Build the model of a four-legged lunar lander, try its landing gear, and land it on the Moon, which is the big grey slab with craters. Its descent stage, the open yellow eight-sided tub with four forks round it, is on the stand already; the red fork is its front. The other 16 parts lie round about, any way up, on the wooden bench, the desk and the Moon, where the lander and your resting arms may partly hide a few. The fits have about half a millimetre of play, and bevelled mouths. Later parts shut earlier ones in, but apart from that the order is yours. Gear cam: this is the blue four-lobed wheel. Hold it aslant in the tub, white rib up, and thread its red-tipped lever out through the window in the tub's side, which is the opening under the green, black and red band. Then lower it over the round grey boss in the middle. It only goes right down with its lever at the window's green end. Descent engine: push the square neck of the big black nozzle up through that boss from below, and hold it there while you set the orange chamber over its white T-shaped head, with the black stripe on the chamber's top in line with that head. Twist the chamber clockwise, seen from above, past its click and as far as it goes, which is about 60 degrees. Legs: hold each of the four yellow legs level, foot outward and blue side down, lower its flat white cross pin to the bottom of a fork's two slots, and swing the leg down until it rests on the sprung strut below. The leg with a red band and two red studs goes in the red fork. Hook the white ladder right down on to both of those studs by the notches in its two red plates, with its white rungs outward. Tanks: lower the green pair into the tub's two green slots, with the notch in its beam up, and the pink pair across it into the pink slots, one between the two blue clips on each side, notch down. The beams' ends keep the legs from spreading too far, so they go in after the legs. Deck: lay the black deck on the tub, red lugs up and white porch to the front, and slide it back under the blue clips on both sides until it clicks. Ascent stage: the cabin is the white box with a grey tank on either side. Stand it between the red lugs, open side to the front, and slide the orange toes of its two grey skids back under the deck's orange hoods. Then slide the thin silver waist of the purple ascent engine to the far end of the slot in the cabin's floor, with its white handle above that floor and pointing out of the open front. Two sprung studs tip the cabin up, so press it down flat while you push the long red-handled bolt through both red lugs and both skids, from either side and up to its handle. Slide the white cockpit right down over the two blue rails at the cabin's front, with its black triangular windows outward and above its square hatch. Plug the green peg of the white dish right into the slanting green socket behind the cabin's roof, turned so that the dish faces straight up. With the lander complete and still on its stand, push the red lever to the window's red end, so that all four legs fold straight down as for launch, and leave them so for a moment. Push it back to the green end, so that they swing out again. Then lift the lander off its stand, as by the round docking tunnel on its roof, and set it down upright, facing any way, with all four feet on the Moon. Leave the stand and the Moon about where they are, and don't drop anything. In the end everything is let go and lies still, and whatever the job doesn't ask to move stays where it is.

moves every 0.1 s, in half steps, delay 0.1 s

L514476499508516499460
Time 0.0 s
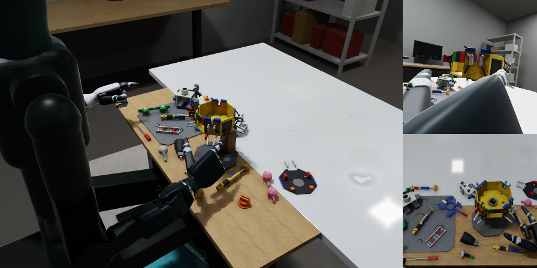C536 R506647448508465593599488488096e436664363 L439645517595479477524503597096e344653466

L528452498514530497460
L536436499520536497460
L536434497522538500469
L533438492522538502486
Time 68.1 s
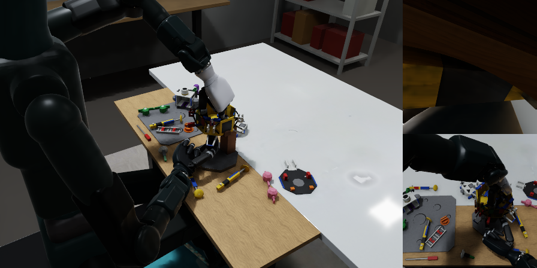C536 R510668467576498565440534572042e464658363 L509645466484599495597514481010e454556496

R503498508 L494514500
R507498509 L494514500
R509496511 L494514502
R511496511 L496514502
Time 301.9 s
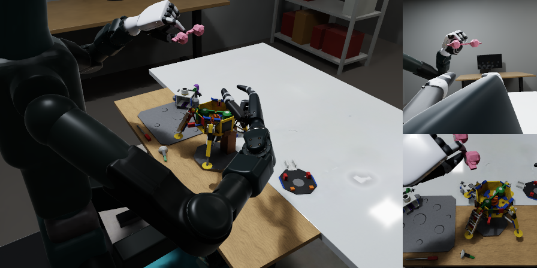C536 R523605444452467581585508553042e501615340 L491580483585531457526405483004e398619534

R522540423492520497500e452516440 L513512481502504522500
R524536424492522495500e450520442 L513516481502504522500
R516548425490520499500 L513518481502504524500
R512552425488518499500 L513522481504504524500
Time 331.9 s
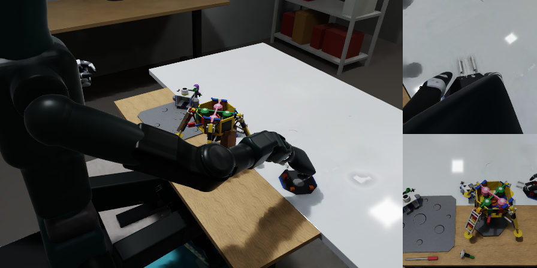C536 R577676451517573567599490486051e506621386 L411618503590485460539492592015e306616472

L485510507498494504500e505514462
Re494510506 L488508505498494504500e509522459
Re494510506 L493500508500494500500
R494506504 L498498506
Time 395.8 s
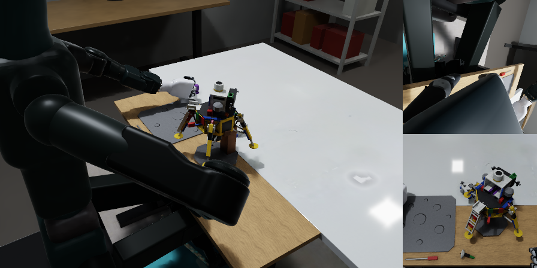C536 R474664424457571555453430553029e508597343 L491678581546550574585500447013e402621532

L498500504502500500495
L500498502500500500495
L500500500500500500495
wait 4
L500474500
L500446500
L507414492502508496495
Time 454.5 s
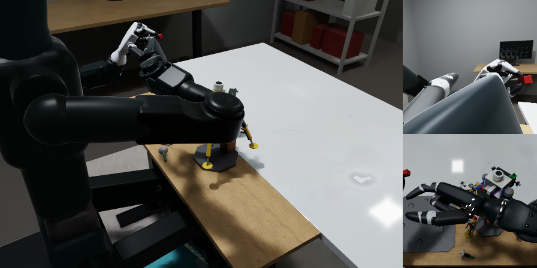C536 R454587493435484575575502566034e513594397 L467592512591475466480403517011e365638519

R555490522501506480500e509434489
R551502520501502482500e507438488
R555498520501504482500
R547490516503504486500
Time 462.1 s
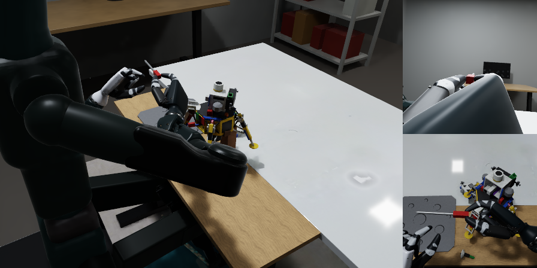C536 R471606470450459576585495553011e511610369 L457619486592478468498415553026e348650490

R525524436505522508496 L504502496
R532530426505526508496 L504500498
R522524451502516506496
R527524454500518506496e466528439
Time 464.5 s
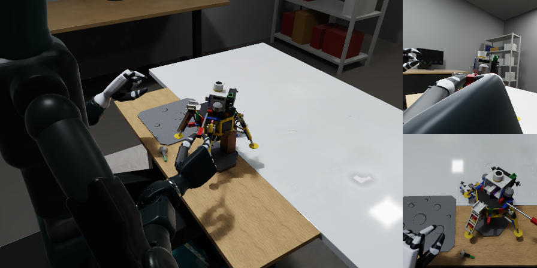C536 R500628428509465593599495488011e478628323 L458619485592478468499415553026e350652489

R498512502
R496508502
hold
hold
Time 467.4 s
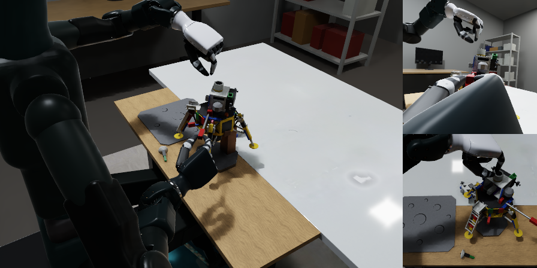C536 R501630429510465593599495488011e476630323 L509606470523589461589464471003e432586528

L533506490526500506505
L523522494518500503505
L508534499510500503505
L498532500504500502505
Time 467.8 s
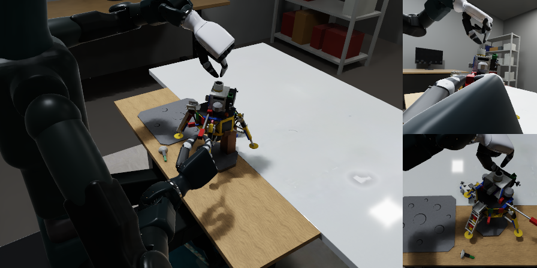C536 R501630429510465593599495488011e476630323 L515607469520595477590473467003e440579522

L496522500500500502505
L492518501500500502505
L490516501500500502505
L488518501500502502505
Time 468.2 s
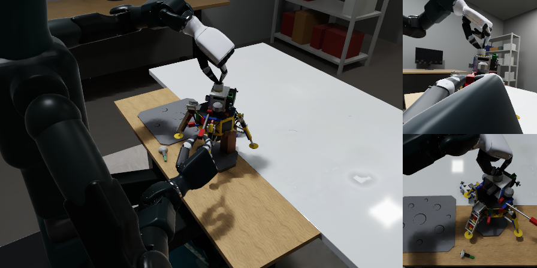C536 R501630429510465593599495488011e476630323 L515611470519596478591474467003e440581522

L488520503500502504505
L488522503500500504505
L486526503500500504505
L488526503500500506505
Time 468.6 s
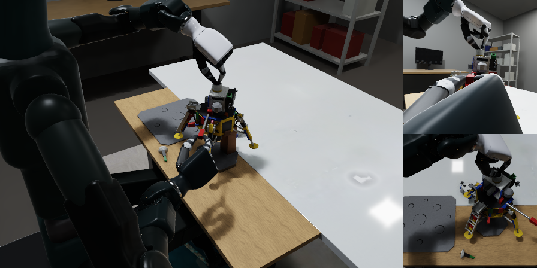C536 R501630429510465593599495488011e476630323 L513611470520596478590474467003e439582523

L490522503500500506505
L492522501500500506505
L492522501500500506505
L492522501500500506505
L492522501500500504505
L492522501500500504505
L492522501500500506505
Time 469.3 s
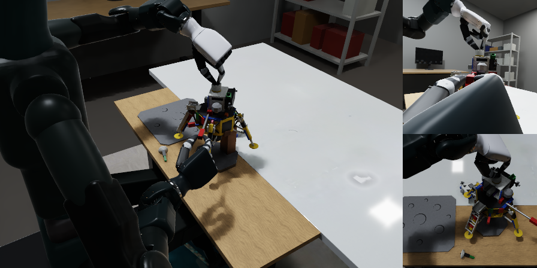C536 R501630429510465593599495488011e476630323 L513612470520595478590473467003e439582523

L492522501502500506505
L492522501502500506505
R501506508500504500496 L492522501502502506505
R501510516 L492522501502502506505
R501508516 L492522501502500506505
R501504512 L492522501502500506505
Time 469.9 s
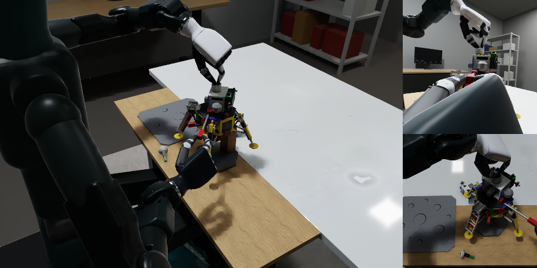C536 R500631430511466593599495487011e475632324 L513612470520595478590473467003e439582523

R503502510e491516509 L492520501502500506505
R503502508e489516507 L492522501502500506505
R502504506 L492522501502502506505
R500502504 L492522501502502506505
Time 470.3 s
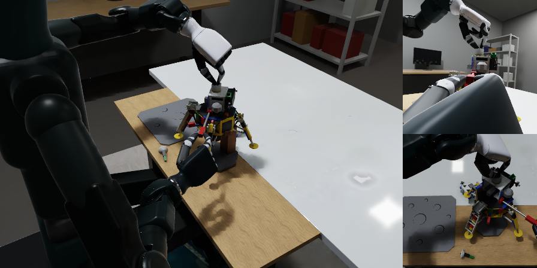C536 R501631432511465593599495486011e475634326 L513612470520595478590473467003e439582523

R504496502 L492522501502500506505
R502500502 L492522501500500506505
R500504504 L492522501500500506505
R502504506 L492522501502500506505
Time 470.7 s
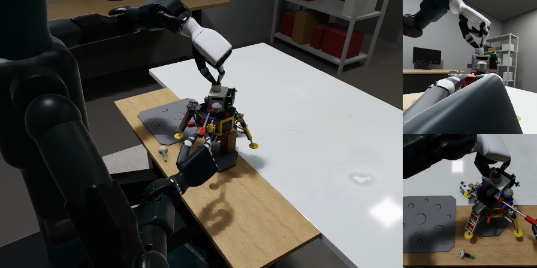C536 R501631432511465593599495486011e474635326 L513612470520595478590473466003e439582523

R503502508 L492522501502500506505
R501502508 L492522501500500506505
R502502506 L492522499500500506505
L492522501502500506505
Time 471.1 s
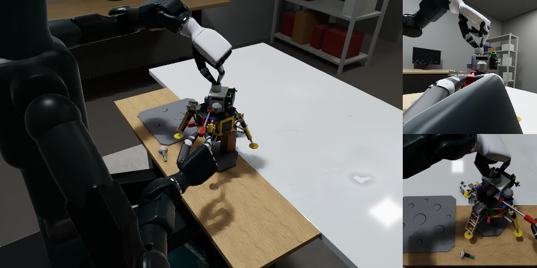C536 R501631433511465593599495486011e475635327 L513612470520595478590473466003e439582523

L492522501502500506505
L492522501502500506505
L492522501502500506505
L492522501502500506505
L492522501502500506505
L492522501502500506505
R502502506 L492522501502500506505
R501500510 L492522501502500506505
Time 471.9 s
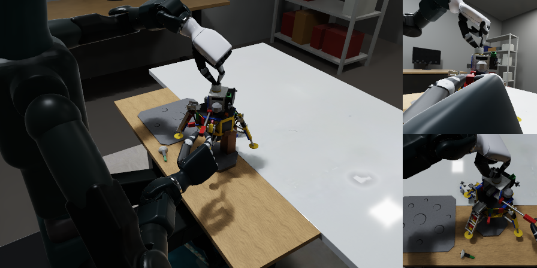C536 R502631434511465593599495486011e475636328 L513612470520595478590473466003e439582523

R501500510 L492522501502500506505
R503500512 L492522501502500506505
R503502514 L492522501502500506505
R503502512 L492522501502500506505
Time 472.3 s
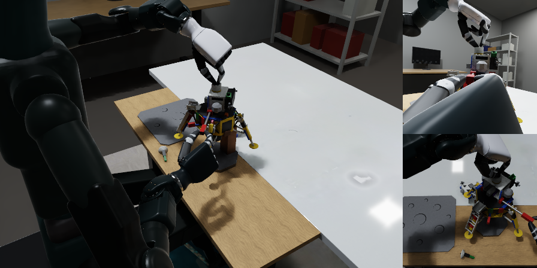C536 R502631436511465593599495486011e476637329 L513612470520595478590473466003e439582523

R503500512 L492522501502500506505
R503500514 L492522501502500506505
R503500512 L492522501502500506505
R503500512 L492522501502500506505
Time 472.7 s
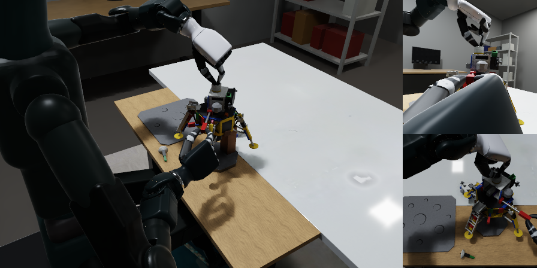C536 R503631438511465593599495486011e476638332 L513612470520595478590473466003e439582523

R503500514 L492522501502500506505
R503500512 L492522501502500506505
R503500512 L492522501502500506505
R503500514 L492522501502500506505
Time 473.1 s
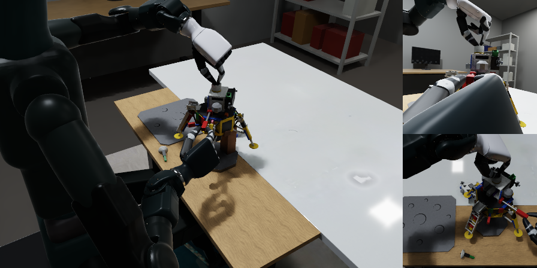C536 R503631440511465593599495486011e477639334 L513612470520595478590473466003e439582523

R503500512 L492522501502502506505
R503500512 L492522501502502506505
R503500514 L492522501500500506505
R503500512 L492520501500500506505
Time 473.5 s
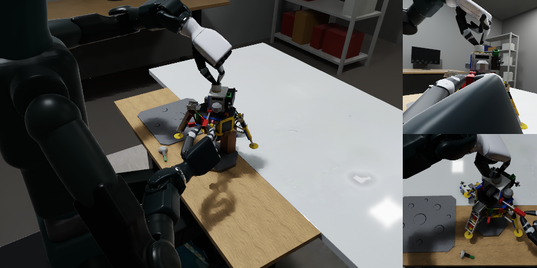C536 R504631442511465593599495486011e478640336 L513612470520595478590473466003e439582523

R503500512 L492522501500500506505
R503500514 L492522501500500506505
R503500512 L492520501500500506505
R503500512 L492520501500500506505
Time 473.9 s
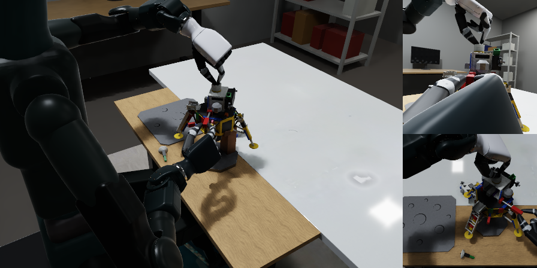C536 R504631445511465593599495486011e478641338 L513612470520595478590473466003e439582523

R503498514 L492522501500500506505
R503500512 L492522501500500506505
R503498512 L492520501500500506505
R503498514 L492520501500500506505
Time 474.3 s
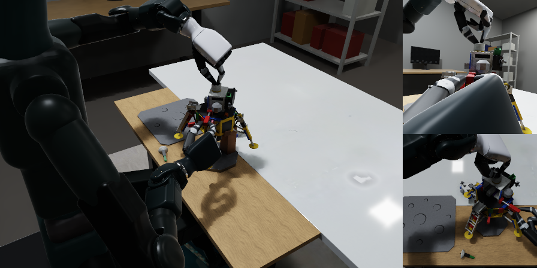C536 R505631447511465593599495486011e479642340 L513612470520595478590473466003e439582523

R503500512 L492522501500500506505
R503500512 L492522501500500506505
R503498514e513498515 L492520501500500506505
R503498512e513496513 L492520501500500506505
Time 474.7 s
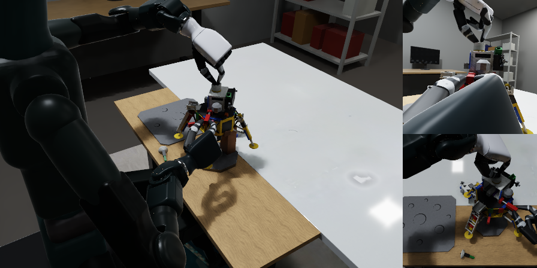C536 R505631449511465593599495486011e480642343 L513612470520595478590473466003e439582523

R505498512 L492522501500500506505
R505498514 L492520501500500506505
R503498512 L492520501500500506505
R501498514 L492522499502500506505
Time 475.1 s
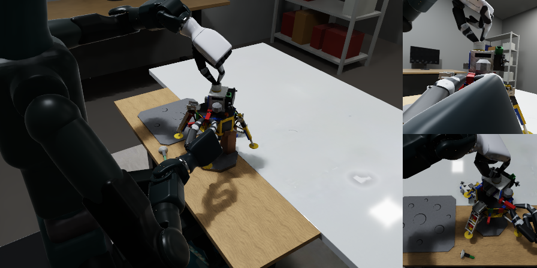C536 R506631451511465593599495486011e481642345 L513612470520595478590473467003e439582523

R501498516 L492522499502500506505
R500500500 L492522499502500506505
R500500500 L490522501502500506505
L490522501502502506505
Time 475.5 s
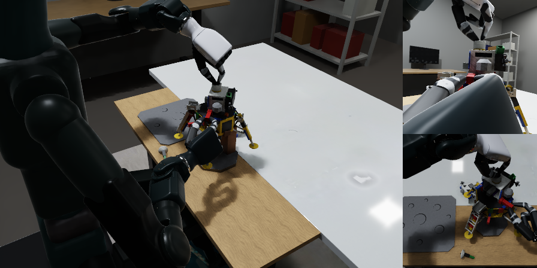C536 R506631453512466593599495486011e482643346 L513612470520595478590473467003e439582523

L492522501502502506505
R500500498500500500525 L494508500500500502540
R500500498500500500525 L496496498500500500540
R500500498500500500511 L496478502500502502540
R500498498500500500505 L492462503502502504539
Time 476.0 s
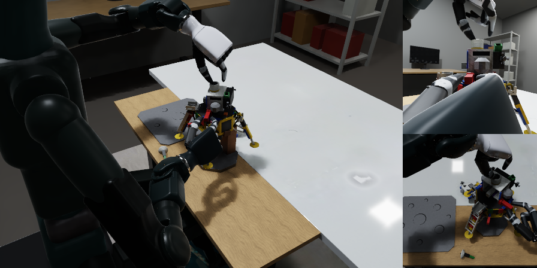C536 R506631453511466593599495486021e482643346 L514609470521595477590472467037e439581523

R501500488 L498448524506496498525
R500502478 L507438545509492491509
R500504472 L506438557511490491500
R500506470 L522468560509488493500
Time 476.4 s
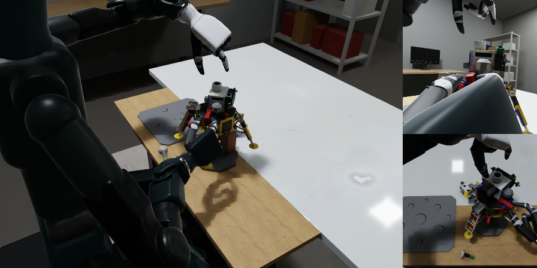C536 R506631451511465593599495486022e482642344 L513601474522596482591473468066e438575524

R500506468 L540494557507488490500
R500506468 L548514558505486492500
R502502478 L544534549502488494500
R503500488 L543546543502492496500
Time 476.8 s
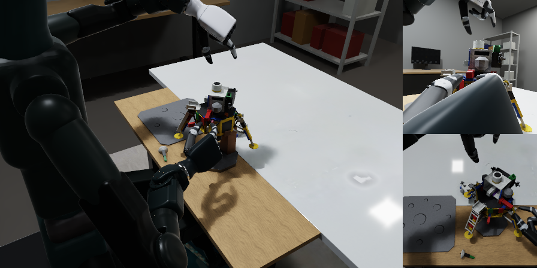C536 R505632446511466593599496487022e480640340 L521599486530595490591468475066e437574525

R502496494 L540556535502494498500
R500496496 L524540522
R500496498 L521544518502496500500
R500496498 L528554524504496498500
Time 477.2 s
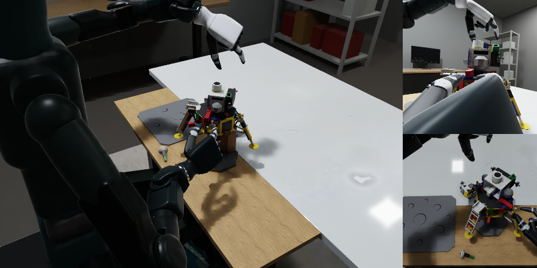C536 R505633446511466593599496487022e480640339 L528607494533594494592466479067e439579523

L530566528502496498500
L517550517
L513552515502500502500
L519560519506500498500
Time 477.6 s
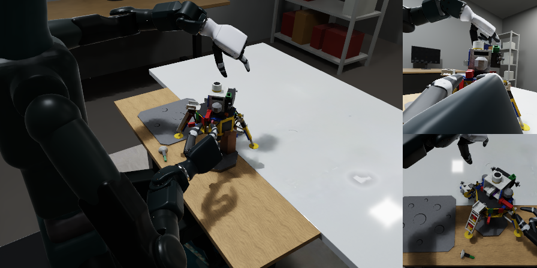C536 R505632445511466593599495487022e480640339 L533616498534594497592466480067e440583522

L520572524506500500500
L509558513
L505556510502500502500
L509564515506502498500e502516494
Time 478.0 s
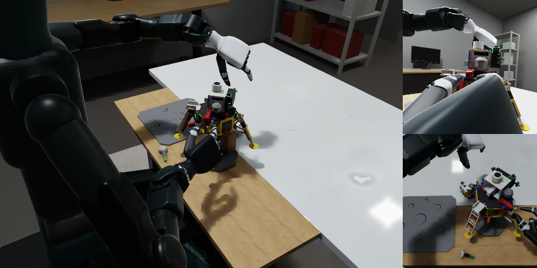C536 R505632445511466593599495487022e480640339 L536627502535594501592466479067e441588520

L509578517506502500500e505520490
L503558514506500504500
L501554510504502502500
L501564508506504500500
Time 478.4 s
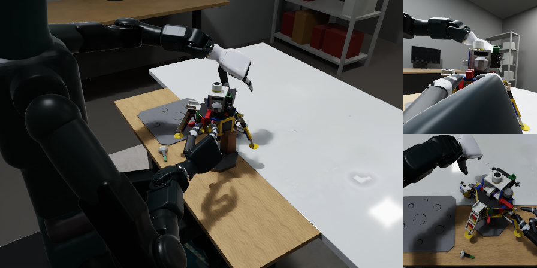C536 R505632445511466593599495487022e480640339 L538638505535594505592467477067e441591519

L497580512506504504500
L494562506504504504500
L494558502504504504500
L494568504506506502500
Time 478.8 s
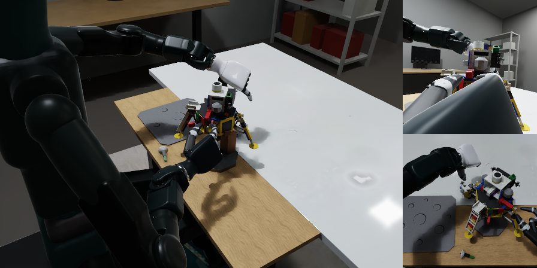C536 R505632445511466593599495487022e480640339 L538649508534594509591469473067e442596516

L492570501506506504500
L484572499504506506500e503520486
L488560497504506504500
L490544501504506502500
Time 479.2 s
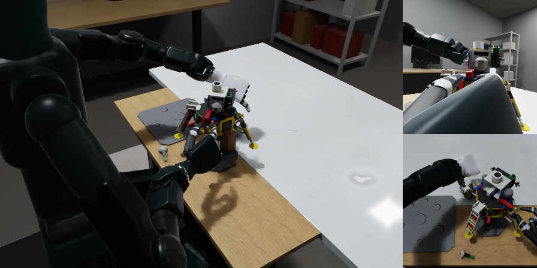C536 R505632445511466593599495487022e480640339 L537661508533594511591472468067e443600514

L492534499
L492532499502504502500
L492530497
L494522496
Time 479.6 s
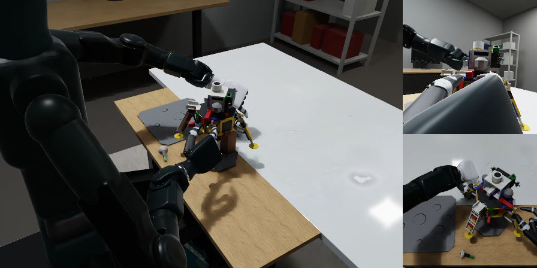C536 R505632445511466593599495487022e480640339 L536667509532594513590474465067e443603512

L496518496
L500518498500502502500e509498489
L502520498e511498487
L502518500
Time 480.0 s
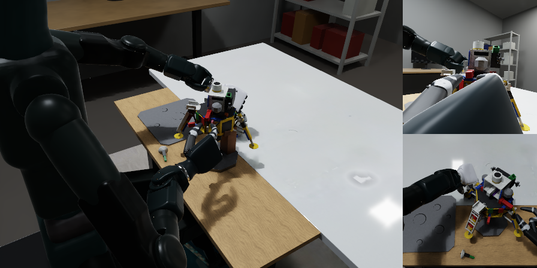C536 R505632445511466593599495487022e480640339 L535671509531594513590475465067e444604511

L504510498
L500506496
L498504494
L498504496
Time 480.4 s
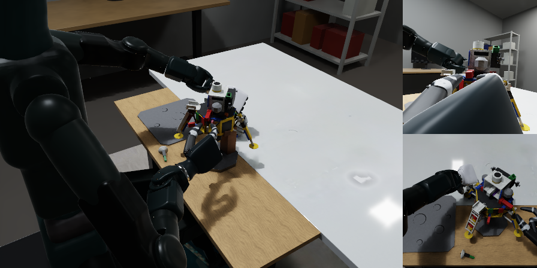C536 R505632445511466593599495487022e480640339 L536672509531594513590475464067e445604509

hold
hold
L498502496
L498502496
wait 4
L502506500
L504512502
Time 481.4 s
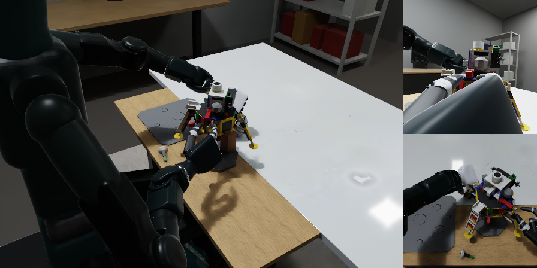C536 R505632445511466593599495487022e480640339 L536672509531594513590475464067e445604509

L504516500
L504516500
L504516498
L504512500
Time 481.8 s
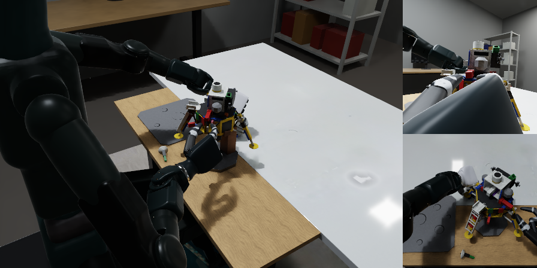C536 R505632445511466593599495487022e480640339 L537675509531594512590474465067e446606506

L504514500
L504514502
L504516502
L504512500
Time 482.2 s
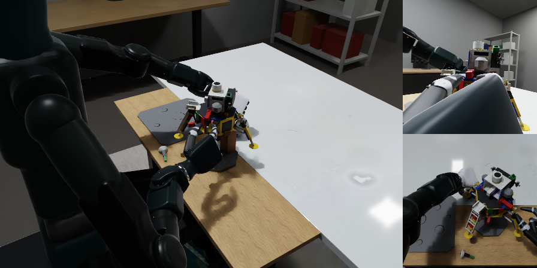C536 R505632445511466593599495487022e480640339 L537677509532594512590474465067e448608502

L502508500
hold
hold
hold
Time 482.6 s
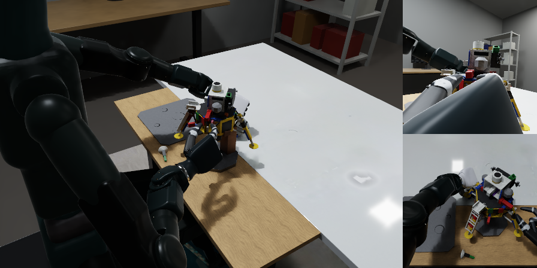C536 R505632445511466593599495487022e480640339 L538678509531594512590474465067e449609499

L500500500502502500460
L500500500502502500460
L500500500502500500460
L500500500502500500460
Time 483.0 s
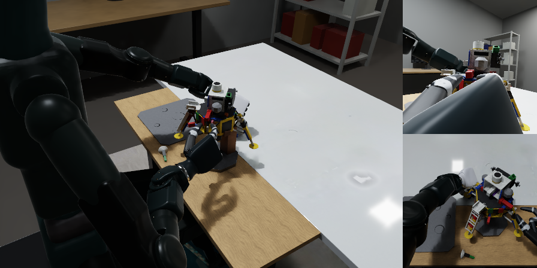C536 R505632445511466593599495487022e480640339 L538679509531594512590475464056e449609498

L500500500500500500460
hold
hold
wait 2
R469476514501488490540 L500474502
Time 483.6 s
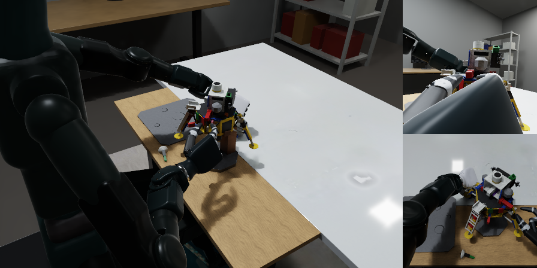C536 R505632445511466593599495487022e480640339 L538679509531594512590475464056e449608499

R438450527502476478540 L500448502
R432444531504472476540 L506442504494496498490
R442448526504474478535 L513446511490490497490
R450458522501478482522 L510462507490490499490
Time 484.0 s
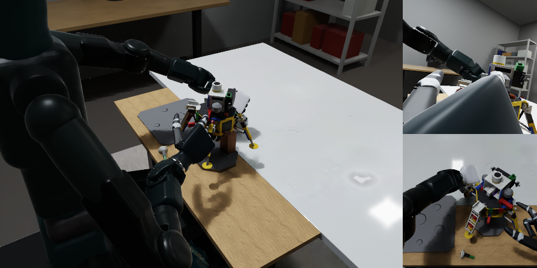C536 R495625449494465593599483500078e483638340 L537672509530595511590475465056e447605505

R448458520501480480508 L512470497486490499490
R442460520504478478500 L513472493480488499490
R449466516503480480500 L512478495482490499490
R447466514501480480500 L515474489480490497490
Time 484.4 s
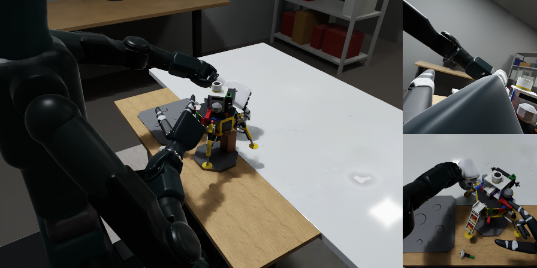C536 R484618453476466591594470513089e488635343 L539667509530595504593472475056e448602506

R439464516502476476500 L519468481474488494490
R451470512503482480500 L517472481478490494490
R449472510504482478500e515494519 L517470481477490492490
R435472511502478472500 L522462476469488490490
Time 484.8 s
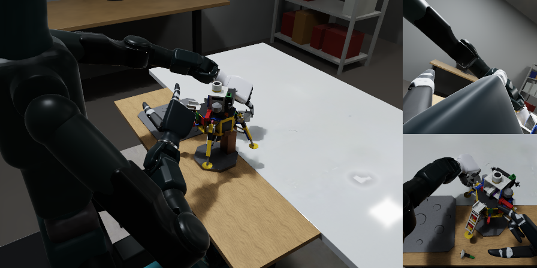C536 R474612455460470586586456525089e492633346 L542662506533594491593466486056e448601506

R453478509501484482500 L515470485477492492490e504488500
R453480509501484480500 L517466485475492490490e502488502
R437482509500480470500 L523456488473490488490
R431480509501478464500 L527444488467486484490
